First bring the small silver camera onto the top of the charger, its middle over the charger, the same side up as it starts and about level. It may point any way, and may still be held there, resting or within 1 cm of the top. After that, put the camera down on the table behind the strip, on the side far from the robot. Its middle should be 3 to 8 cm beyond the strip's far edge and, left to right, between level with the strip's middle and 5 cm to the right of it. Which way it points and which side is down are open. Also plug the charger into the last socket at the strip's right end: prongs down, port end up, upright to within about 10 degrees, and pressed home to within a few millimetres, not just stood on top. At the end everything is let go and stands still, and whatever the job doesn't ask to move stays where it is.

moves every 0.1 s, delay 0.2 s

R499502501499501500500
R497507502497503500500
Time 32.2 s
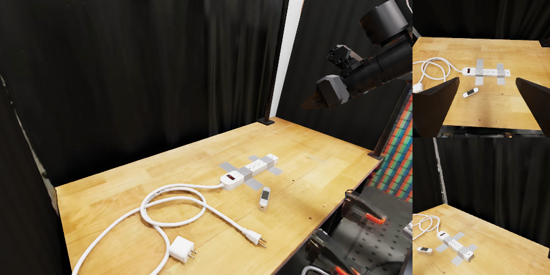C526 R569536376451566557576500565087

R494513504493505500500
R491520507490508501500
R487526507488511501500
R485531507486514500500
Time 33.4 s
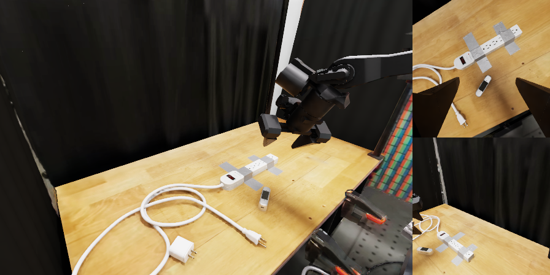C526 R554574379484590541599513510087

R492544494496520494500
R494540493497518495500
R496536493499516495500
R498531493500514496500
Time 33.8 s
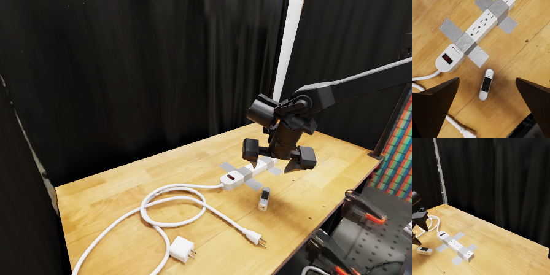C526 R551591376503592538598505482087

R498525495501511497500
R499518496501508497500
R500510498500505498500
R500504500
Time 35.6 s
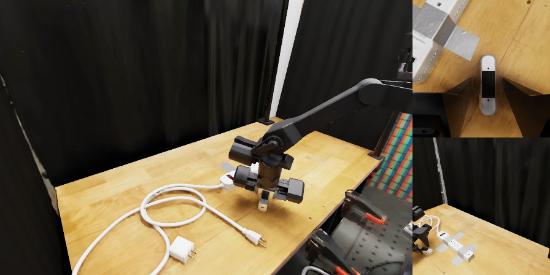C526 R550611373516592537592500461045

R500506500
R500503500500500500460
R500501500500500500460
R500500500500500500470
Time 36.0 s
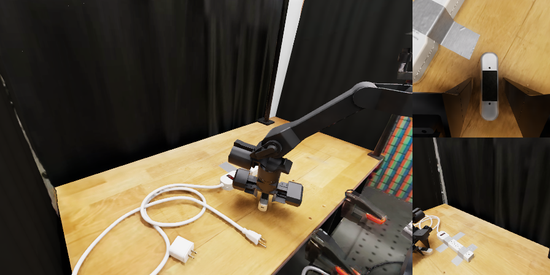C526 R550613373516592537592500461031

R500500500500500500479
R500500500500500500479
R500499501500500500479
R500494500
R500487500
R500490500
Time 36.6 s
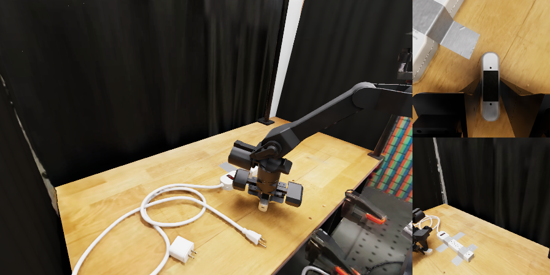C526 R550612373516592537592499461022

R500490500
R500488500
R500490501
R500489500
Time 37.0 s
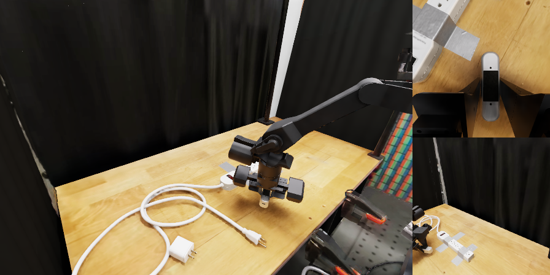C526 R551608373516592537592499461022

R500487500
R499489500
R500496500
hold
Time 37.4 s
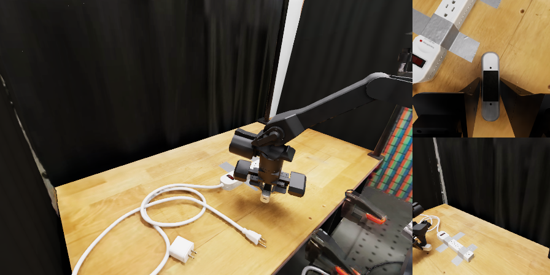C526 R550603373516592537592500461022

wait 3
R494500498500498500490
R479499494500491500490
R457498487500482500490
R439497478499475500490
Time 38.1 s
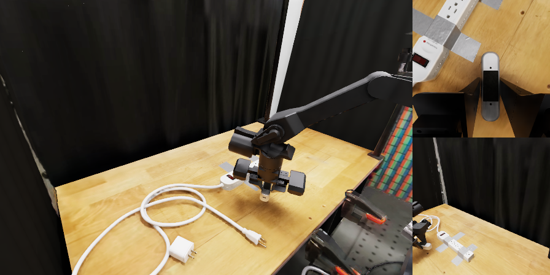C526 R545603371513592538595500468022

R427497467499469501490
R422497456500465501490
R423498447501463500490
R428497440501464500490
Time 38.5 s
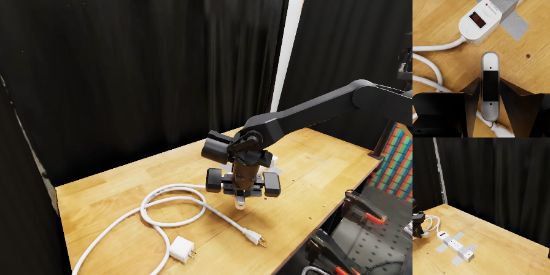C526 R520603360498592539600500506022

R438498439501467500490
R450499442502471501490
R464499453502478501490
R480501471501487500490
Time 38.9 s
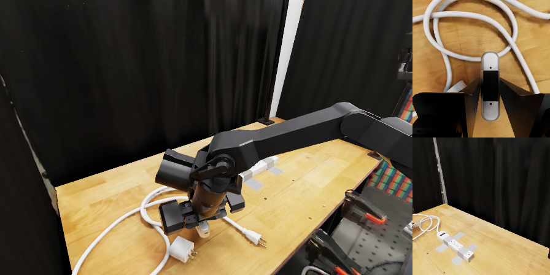C526 R495603335480592534586500551022

R492500489500495500490
hold
hold
hold
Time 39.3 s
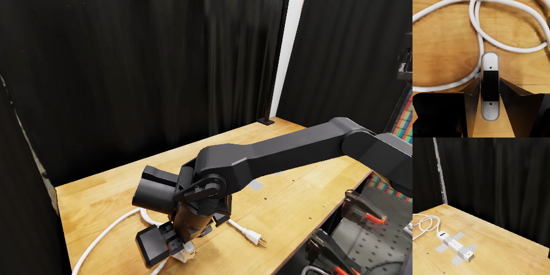C526 R490603328476591532580500560022

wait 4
R500501500500497500490
R500503500501494500490
R500505500501492500490
R500503501500494500490
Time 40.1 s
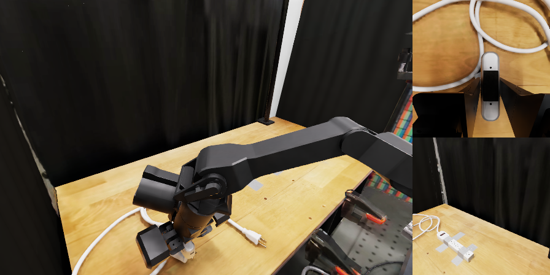C526 R490604328474591531578500563022

R500503500500495500490
R500503500500494500490
R500505499500493499490
R500504499500494500490
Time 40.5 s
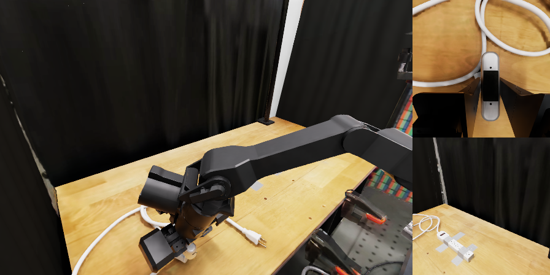C526 R490605328472591529572500570022

hold
hold
hold
hold
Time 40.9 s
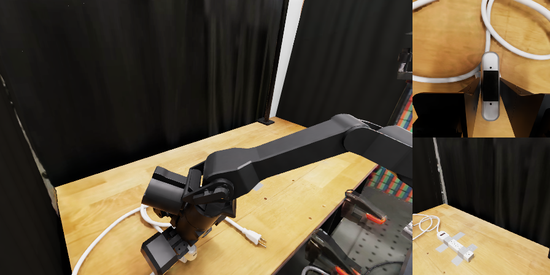C526 R490606328470591528568500573022

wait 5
R500494500
R500488500
R500484501
R500490500
R500497500
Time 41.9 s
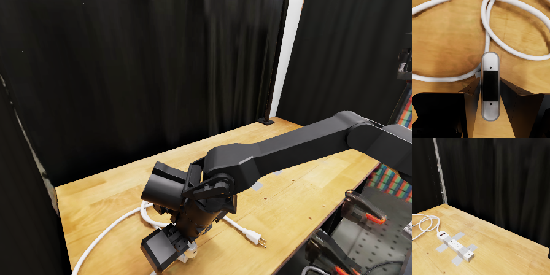C526 R490602328470591528568500573022

hold
hold
R500499507
R502500528500501499490
R506500557500503498490
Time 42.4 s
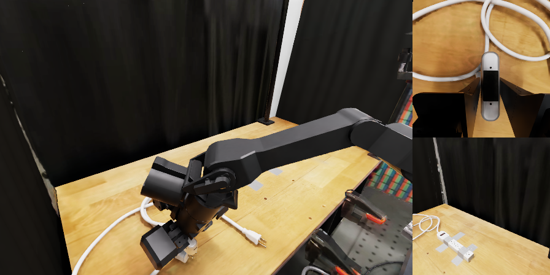C526 R490601329470591527568500573022

R512500583499504498490
R522499601499504499490
R534498613500504500490
R548500618500504499490
